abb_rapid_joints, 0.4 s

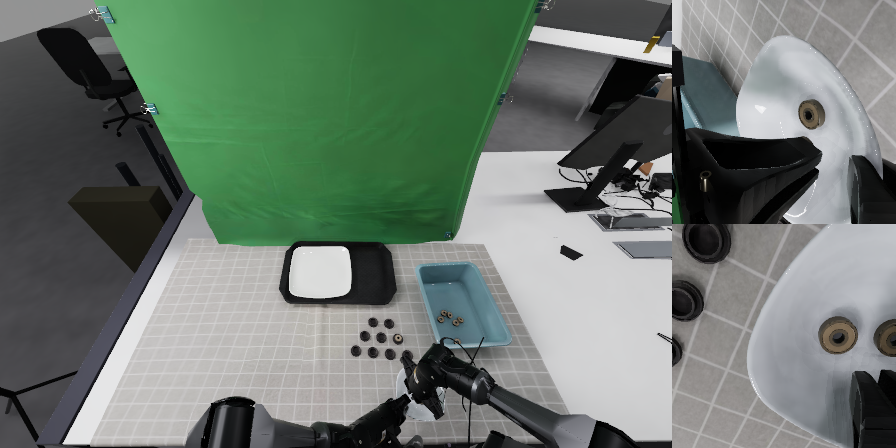R joints 42 74 -41 3 60 107, 137 -159 93, -3 4 -100, -90 -43 1, 8. L joints -88 101 -50 95 22 -26, 106 -124 83, 40 -63 -66, -37 55 -75, 3. Camera -48 33 923, 69 1 -72, 0 -100 -2
T_ROB_R: MoveAbsJ [42.3,73.8,-40.7,2.6,60.0,106.7], vmax, fine, tool0;
T_ROB_R: g_MoveTo 7.8;
T_ROB_L: MoveAbsJ [-87.8,101.3,-50.2,95.5,21.6,-26.0], vmax, fine, tool0;
T_ROB_L: g_MoveTo 3.4;

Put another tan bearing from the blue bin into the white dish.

T_ROB_R: MoveAbsJ [35.4,74.5,-45.3,2.3,64.3,100.9], vmax, fine, tool0;
T_ROB_R: g_MoveTo 28.5;
T_ROB_L: g_MoveTo 0.0;
